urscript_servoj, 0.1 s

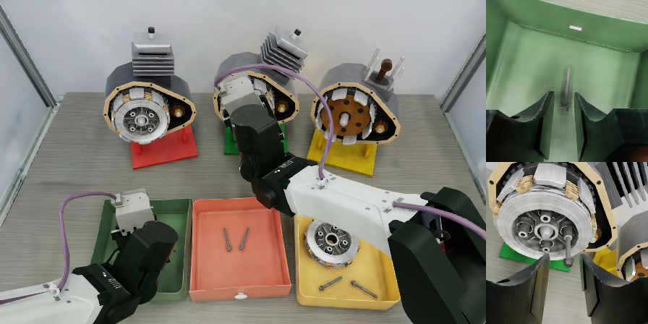R joints 39 117 84 19 36 -17, 510 -29 186, 98 4 -21, 13 -90 42, 32. L joints -38 83 27 11 -43 -35, 301 200 41, 82 22 -53, 27 -96 0, 23. Camera 4 0 709, 60 1 -80, 2 -100 0
servoj([0.6781, 2.0429, 1.4626, 0.3339, 0.6280, -0.2907]) # right
rq_move(166) # right
servoj([-0.6715, 1.4512, 0.4696, 0.1873, -0.7531, -0.6055]) # left
rq_move(193) # left

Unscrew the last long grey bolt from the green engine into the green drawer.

servoj([0.6778, 2.0437, 1.4666, 0.3345, 0.6263, -0.2962]) # right
rq_move(167) # right
rq_move(191) # left
